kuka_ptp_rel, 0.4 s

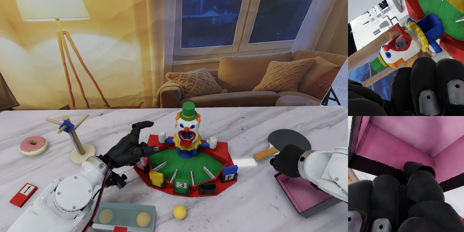R joints -81 -31 60 -96 -77 -20 22, 475 -366 84, 12 -42 -90, -97 -25 -1, 0, tips -45 -123 186, -36 -130 188, -50 -116 104, -25 -109 113, -14 -106 107. L joints 85 -64 -66 -87 8 -12 -6, 497 60 171, 14 -99 -7, 97 15 -20, 95, tips -61 82 210, -48 201 215, -23 116 122, -2 109 119, 11 106 111. Camera 82 -8 695, 72 1 -69, 0 -100 -1

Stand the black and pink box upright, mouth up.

R: PTP_REL {A1 -1.47, A2 -0.69, A3 5.81, A4 8.06, A5 16.03, A6 -5.09, A7 -6.52}
R: GRIP(0.0)
